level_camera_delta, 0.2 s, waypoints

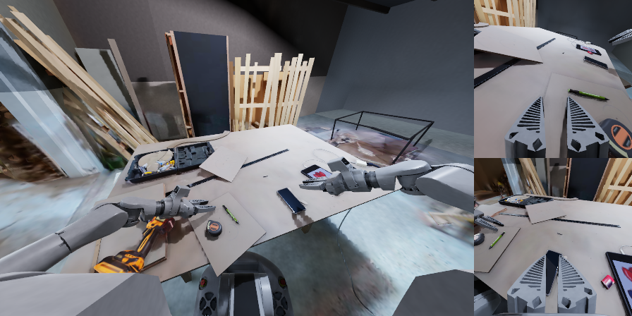R 328 470 478, -51 64 57, 74 0 67, 29. L -151 588 450, 64 58 50, 70 -20 -68, 59. Base. Camera 612, 0 55 84, 100 1 0

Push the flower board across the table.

R500500500500500500501 L505502493499500499499 B500500500
